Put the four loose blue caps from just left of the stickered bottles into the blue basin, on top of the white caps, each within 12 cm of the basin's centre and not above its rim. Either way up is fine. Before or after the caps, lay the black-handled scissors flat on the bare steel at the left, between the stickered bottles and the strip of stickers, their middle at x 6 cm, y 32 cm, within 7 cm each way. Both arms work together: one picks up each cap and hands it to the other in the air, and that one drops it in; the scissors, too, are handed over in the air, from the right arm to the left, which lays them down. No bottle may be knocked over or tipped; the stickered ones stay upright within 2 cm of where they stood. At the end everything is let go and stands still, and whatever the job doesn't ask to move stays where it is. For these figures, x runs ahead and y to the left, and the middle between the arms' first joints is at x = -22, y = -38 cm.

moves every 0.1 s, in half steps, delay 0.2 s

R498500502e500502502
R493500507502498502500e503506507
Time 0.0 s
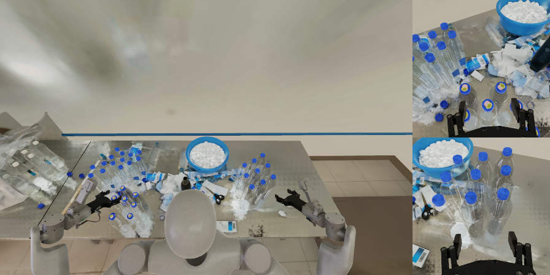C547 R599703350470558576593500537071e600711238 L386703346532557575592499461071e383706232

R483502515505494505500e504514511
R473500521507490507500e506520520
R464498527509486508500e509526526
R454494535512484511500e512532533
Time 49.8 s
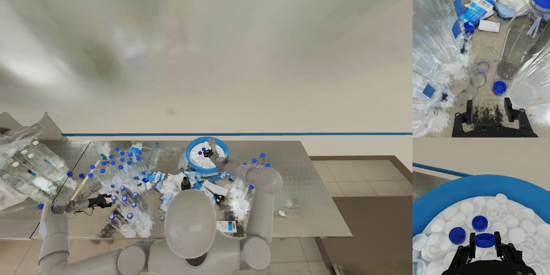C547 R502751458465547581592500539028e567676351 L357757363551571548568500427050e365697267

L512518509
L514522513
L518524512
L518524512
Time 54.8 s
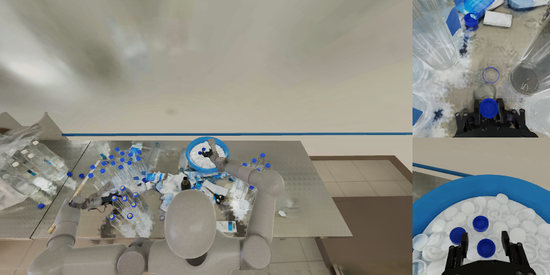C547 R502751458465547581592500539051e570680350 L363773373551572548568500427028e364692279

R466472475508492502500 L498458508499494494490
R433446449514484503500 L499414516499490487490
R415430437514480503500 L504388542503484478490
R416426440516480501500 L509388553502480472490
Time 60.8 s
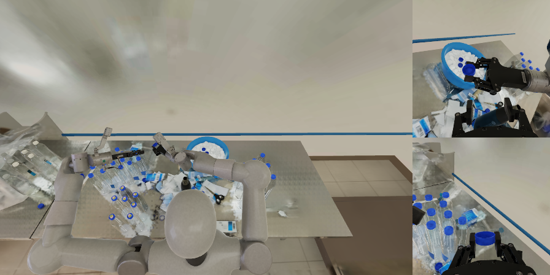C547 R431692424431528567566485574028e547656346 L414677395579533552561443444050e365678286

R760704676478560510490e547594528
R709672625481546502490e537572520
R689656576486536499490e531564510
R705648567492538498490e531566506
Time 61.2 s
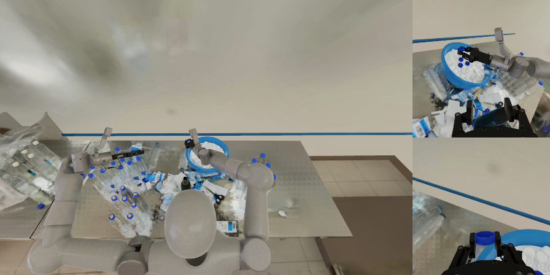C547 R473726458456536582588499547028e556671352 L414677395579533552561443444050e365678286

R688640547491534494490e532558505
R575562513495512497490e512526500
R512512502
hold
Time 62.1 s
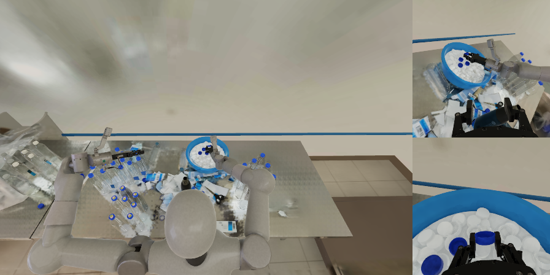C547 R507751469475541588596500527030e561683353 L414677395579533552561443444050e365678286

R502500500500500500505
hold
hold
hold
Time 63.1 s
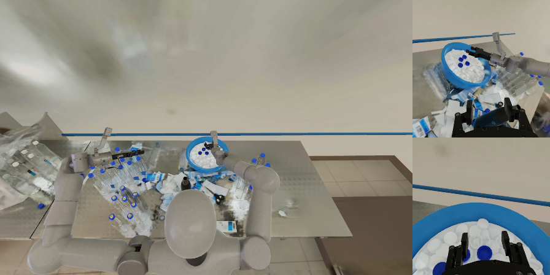C547 R507737469475542587596499527051e564675351 L414677395579533552561443444050e365678286

R500394502
R498390502
R500392502
R500392502
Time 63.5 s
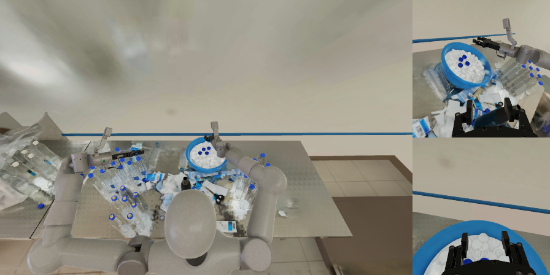C547 R507717469475542587596500527051e568668348 L414677395579533552561443444050e365678286

R500430502e506488493
R498470502e506504499
hold
R500504500
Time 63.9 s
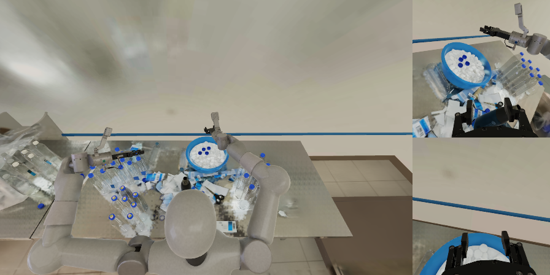C547 R507701469475541588596500527051e569662345 L414677395579533552561443444050e365678286

hold
R499508494496500499500e502500498
R499528475491494494500e511496494
R498554449484488489500e523492486
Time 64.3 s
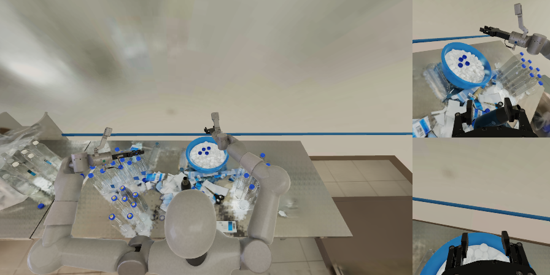C547 R507701469475541588596500527051e570663345 L414677395579533552561443444050e365678286

R504578421477484481500e533486480
R510594394470480477500e540484474
R517606369464478476500e547484469
R523610348462476476500e550486463
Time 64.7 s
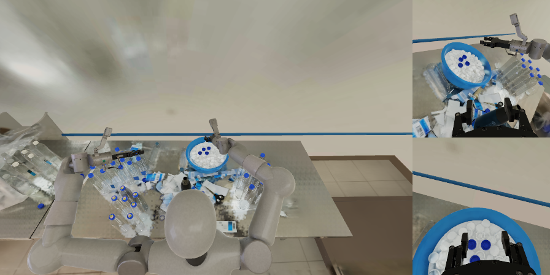C547 R507715456473556578593494536051e574661343 L414677395579533552561443444050e365678286

R529610328460474475500e551488460
R536604316458474475500e552490458
R539590312460474477500e550492457
R536576317463474480500e545494458
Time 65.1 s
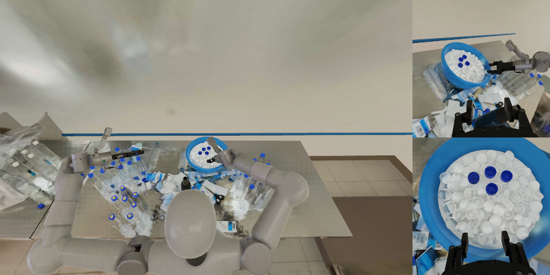C547 R512739423474581553583491555051e584659336 L414677395579533552561443444050e365678286

R535560332467478483500e538498463
R530544355472482488500e533500468
R523528390479486492500e526500475
R513514435489490496500e513500484
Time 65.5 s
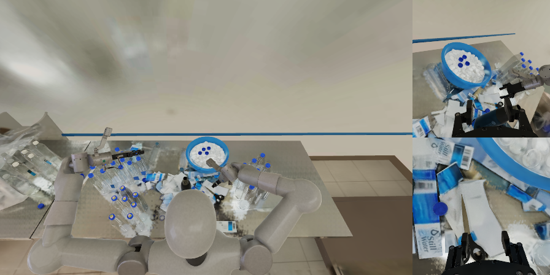C547 R520754387479595525571497570051e592658328 L414677395579533552561443444050e365678286

R503504476e506500493
R501500496
hold
hold
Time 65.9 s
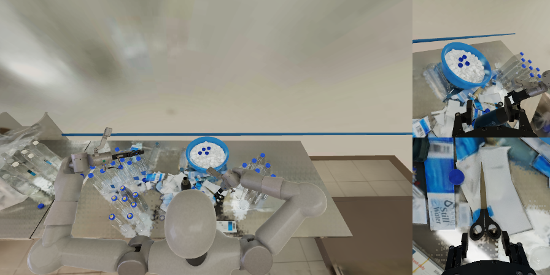C547 R522757375481597517567500574051e595658325 L414677395579533552561443444050e365678286

hold
R497510504500500500490
R493520507500500500490
R490528508500500498494
R493522505e505532517
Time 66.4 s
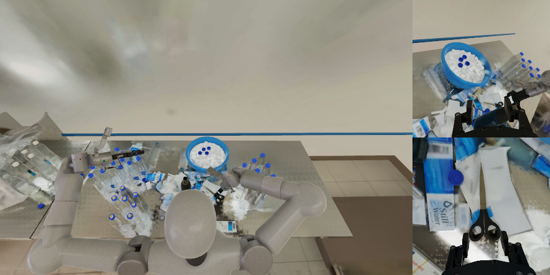C547 R521759376481597517567501574043e595660327 L414677395579533552561443444050e365678286

R493522505e509538516
R491528504
R491530506
R493520505
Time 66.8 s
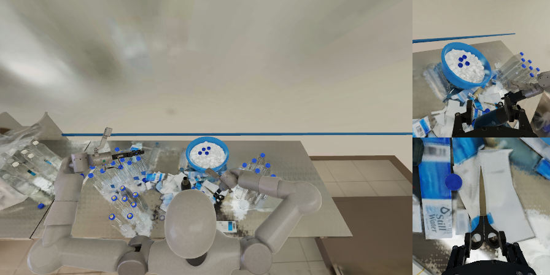C547 R520763377482597518567499574042e594663330 L414677395579533552561443444050e365678286

R493520505500498500500
R493524507e499526514
R491530504e497530516
R494522501
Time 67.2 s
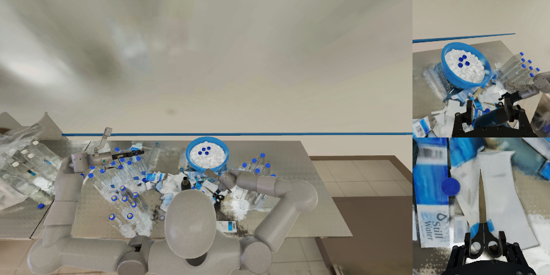C547 R519767379481597518567499574042e593666332 L414677395579533552561443444050e365678286

R498522502
R497526504
R496532497
R499524496
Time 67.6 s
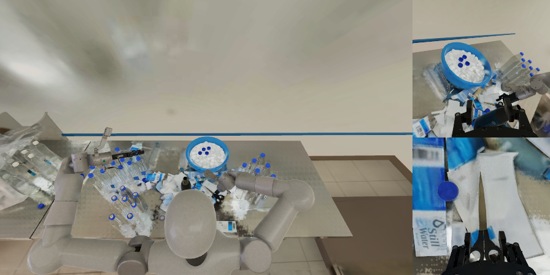C547 R518772380481597518567499574042e592670335 L414677395579533552561443444050e365678286

R500510498498498500460e504516503
R500504500498500500460e504512501
R498504498498502502471
R500502498500500500477
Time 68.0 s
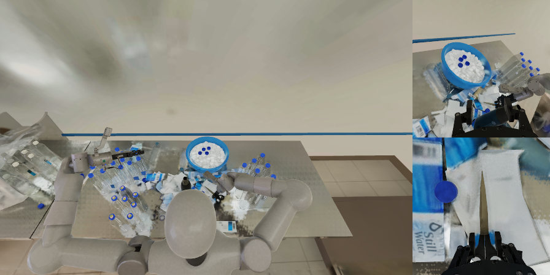C547 R518775380481597517566500575024e592672336 L414677395579533552561443444050e365678286

R500502498500500500477
R500502498500500500477
R502454500
R501406504
R499384543518492504490
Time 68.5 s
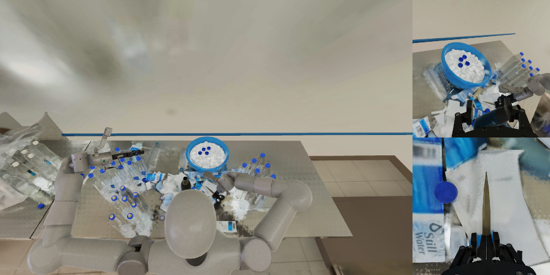C547 R518774379481597516567500575024e593672335 L414677395579533552561443444050e365678286

R503392566530484504490
R499410555530480504490e518468465
R489418543532476505490e513468468
R483426531532476503490
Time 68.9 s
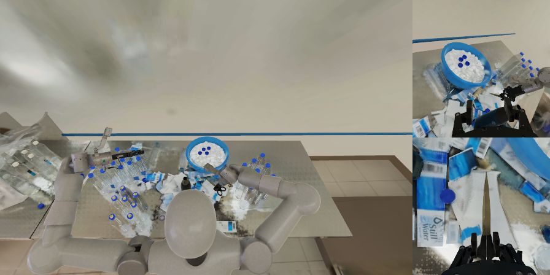C547 R518755387478594525560493579024e596666329 L414677395579533552561443444050e365678286

R479432524532476505490
R474438517530474504490
R473442513530474504490
R469444510530474504490
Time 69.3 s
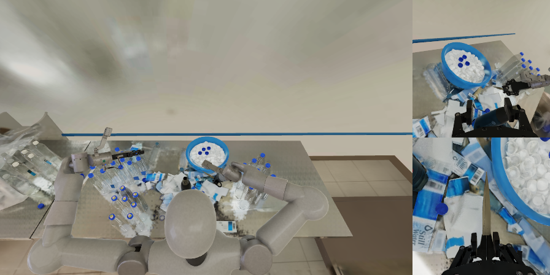C547 R514740393469585542543473586024e599663323 L414677395579533552561443444050e365678286

R470446508530474504490
R468448506530474502490
R469450504530474502490
R467452501530472504490
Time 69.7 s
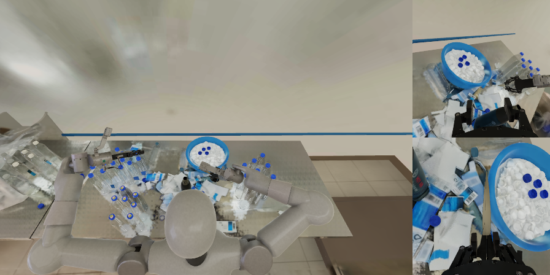C547 R508729395458574552527455585024e602663319 L414677395579533552561443444050e365678286

R467454499528474504490
R466456497528474502490
R464456497528472502490
R464458497528474504490
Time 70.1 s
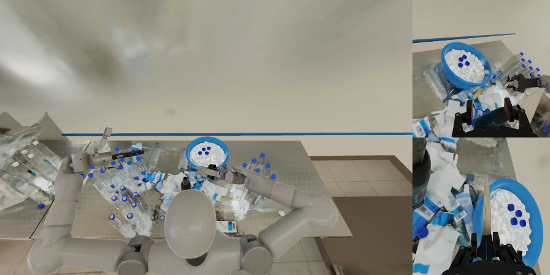C547 R500720396445561557511438577024e604663317 L414677395579533552561443444050e365678286

R464458497528474504490
R464460495528472502490
R464462495528474502490
R464462495528474504490
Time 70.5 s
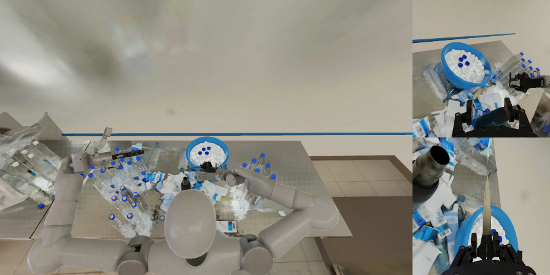C547 R493713395434549556499425566024e604663316 L414677395579533552561443444050e365678286

R460462494528474504490
R460464494528474504490
R459466491528472502490
R459464491526472501490
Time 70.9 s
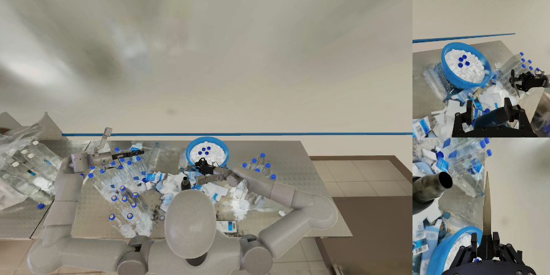C547 R485705393422536551490413548024e604663317 L414677395579533552561443444050e365678286

R459462491526472503490
R457464491528474504490
R457466491528474504490
R456466487528472504490
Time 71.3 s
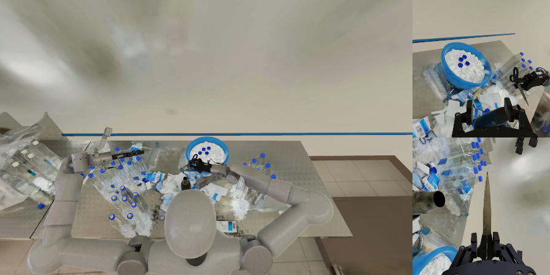C547 R476697391411524538484404523024e600663322 L414677395579533552561443444050e365678286

R455466489528472504490
R453466488528472504490
R454466486528472504490
R454466486528472504490
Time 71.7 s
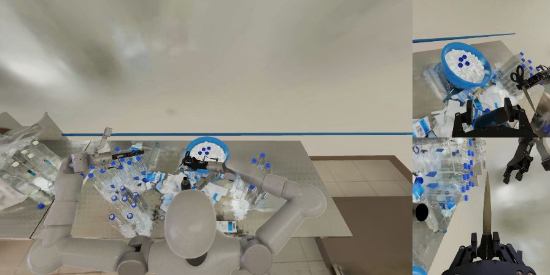C547 R468690388405516525484401503024e596662327 L414677395579533552561443444050e365678286

R454466486528472504490
R454466486526472503490
R452466484526472503490
R452466484528472504490
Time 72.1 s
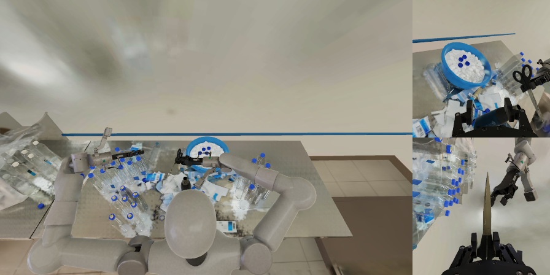C547 R459684385401511508488403479024e588661334 L414677395579533552561443444050e365678286

R450468484528472504490
R469480492516484503490
R486492497504496501490
R498496500
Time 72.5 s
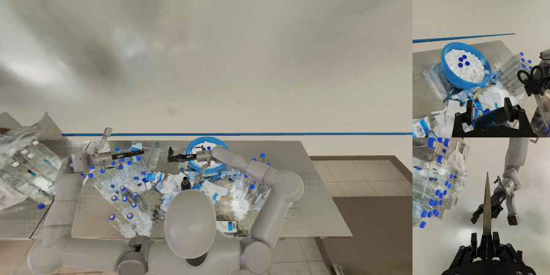C547 R451678382401509491496408460024e580661340 L414677395579533552561443444050e365678286

R498496498
R498494498
R498494498
R498496498
hold
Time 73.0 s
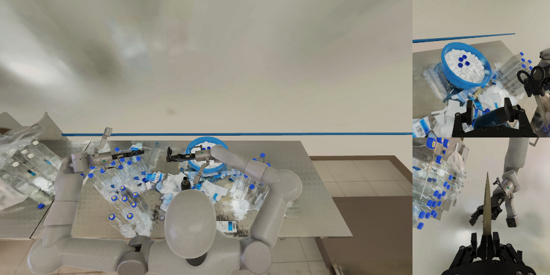C547 R450678382401509490496409459024e578661340 L414677395579533552561443444050e365678286

hold
L520506490495506495500e500500502
L567520465484524480500e502494511
L610530431467544461500e506486522
L618528414456552448500e506484530
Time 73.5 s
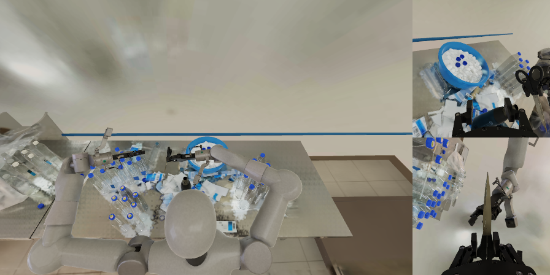C547 R450677382401509490496409459024e578661340 L417678393582531547556439443050e365678287

L597516418453546443500e508486532
L564504438457534450500e506488528
L534500464472520468500e506492520
L513502486488508487500e502498511
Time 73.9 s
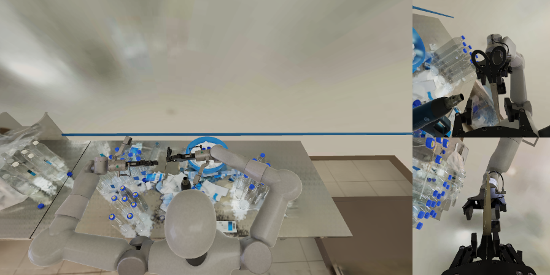C547 R450677382401509490496409459024e578661340 L438680377599503511508412454050e366675292

L503502496
hold
hold
hold
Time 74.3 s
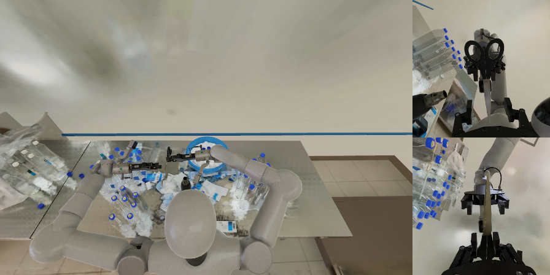C547 R450677382401509490496409459024e578661340 L441680374600494505497408462050e367674294

L520498500e503494505
L559498500498502500500e506486509
L570500496496502501500e506484511
L538502494e503492505
L509500498
hold
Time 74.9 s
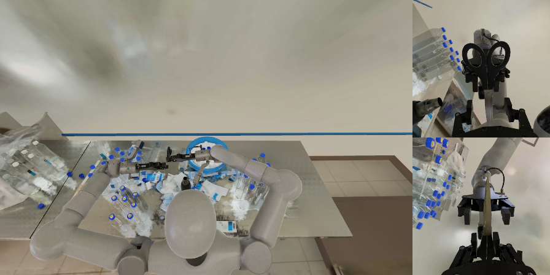C547 R450677382401509490496409459024e578661340 L450680374600494505496407464050e368673295

hold
hold
L500500500502500500460
L500500500502500500460
L500500500500500500462
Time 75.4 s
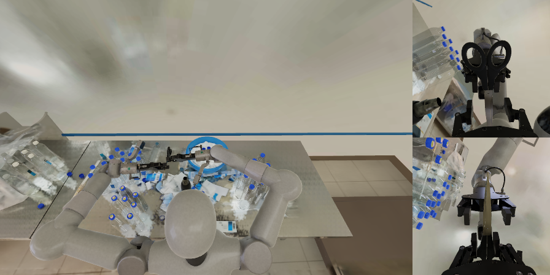C547 R450677382401509490496409459024e578661340 L451680374600495504497407464044e368672295

L500500500500500500481
L500500500500500500489
L500500500500500500489
L500500500500500500489
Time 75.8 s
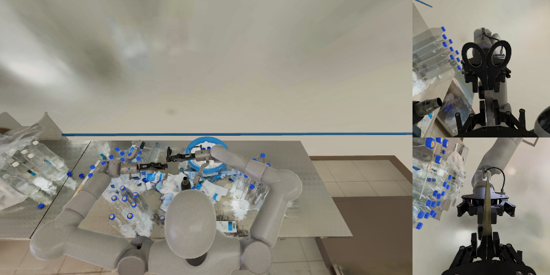C547 R450677382401509490496409459024e578661340 L451680374600495504497407463012e368672295

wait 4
R500500500500500500534
R500500500500500500534
R500500500500500500529
R500500500500500500510
hold
hold
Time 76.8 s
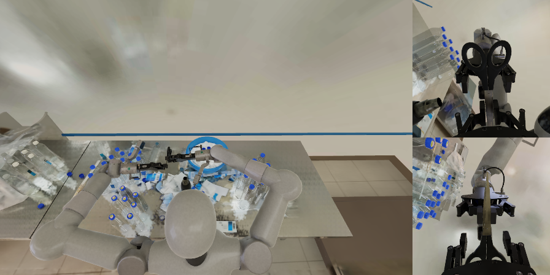C547 R450677382401508490496409459055e578661340 L451680374600495504497407463012e368672295

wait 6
L490506508502496502490e500500498
L464522527502488511490e499496494
L422544551503478523490e500494490
L378562569503468533490e499490485
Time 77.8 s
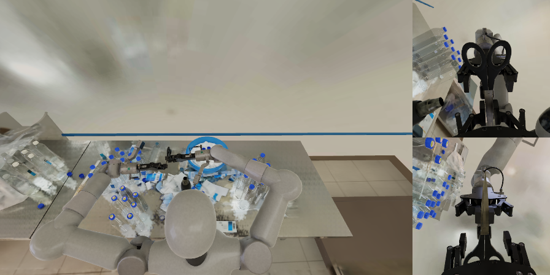C547 R450677382401508490496409459056e578661340 L449681375600497506499407463012e368672295

L332570573502460541490e500488480
L290576567498454547490e499488475
L253576547496448550490e499488473
L225572516491444553490e500488469
